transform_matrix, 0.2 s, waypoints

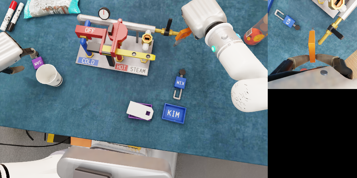R 453 -173 233, 10 -7 -99, 83 55 5, 10, tips -4 79 123, -2 115 129, -9 86 77, -27 85 72, -46 91 69. L 289 315 190, 16 -13 -98, 78 -59 21, 37, tips -2 67 135, 0 126 143, 10 86 85, 28 87 81, 46 93 78. Camera 127 -52 755, 22 4 -97, 15 -99 -1
right matrix: -0.542 0.834 0.101 0.453 0.832 0.550 -0.073 -0.173 -0.116 0.045 -0.992 0.233; gripper: 0.010; thumb: -0.004 0.079 0.123; index: -0.002 0.115 0.129; middle: -0.009 0.086 0.077; ring: -0.027 0.085 0.072; little: -0.046 0.091 0.069
left matrix: 0.605 0.780 0.162 0.289 0.796 -0.592 -0.127 0.315 -0.003 0.205 -0.979 0.190; gripper: 0.037; thumb: -0.002 0.067 0.135; index: 0.000 0.126 0.143; middle: 0.010 0.086 0.085; ring: 0.028 0.087 0.081; little: 0.046 0.093 0.078

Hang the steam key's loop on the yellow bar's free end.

right matrix: -0.710 0.695 0.112 0.452 0.698 0.716 -0.018 -0.173 -0.093 0.065 -0.994 0.205; gripper: 0.000; index: -0.002 0.115 0.128
left matrix: 0.605 0.779 0.162 0.289 0.796 -0.592 -0.127 0.315 -0.003 0.206 -0.979 0.190; gripper: 0.042
